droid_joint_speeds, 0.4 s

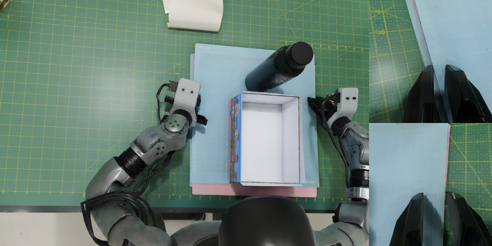R joints -28 -54 2 25 49 39 27, 339 -304 13, 70 22 -69, 9 -97 -21, 22. L joints -42 34 -37 -7 -78 35 37, 332 21 13, 66 -40 -64, -29 -92 27, 13. Camera 146 179 858, 13 -15 -98, 2 -99 16

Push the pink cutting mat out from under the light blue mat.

[0.03, 0.03, -0.01, -0.11, 0.03, 0.04, -0.08, 0.74, 0.03, 0.07, 0.03, -0.03, -0.02, 0.01, -0.04, 0.85]
